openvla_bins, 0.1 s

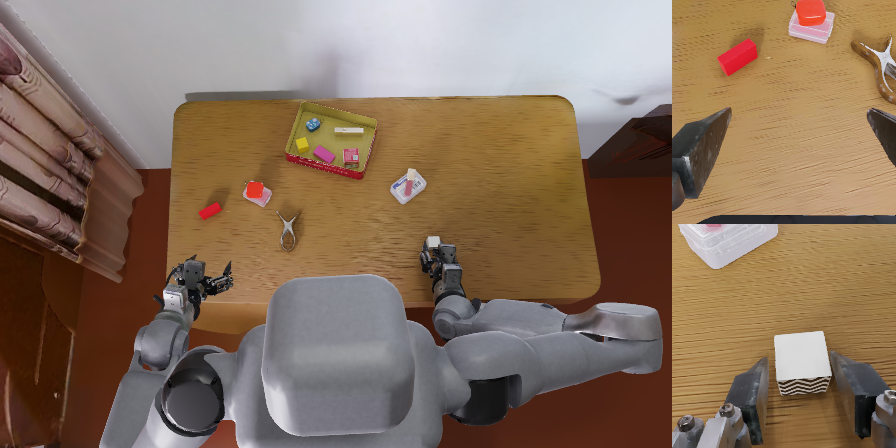R 269 55 1433, -1 -53 85, 100 -2 0, 43. L -305 88 1287, 14 -53 84, 98 17 -6, 88. Camera 1405, 0 -31 -95

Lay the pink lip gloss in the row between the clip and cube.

128 125 119 128 128 128 128 128 128 128 128 128 128 255
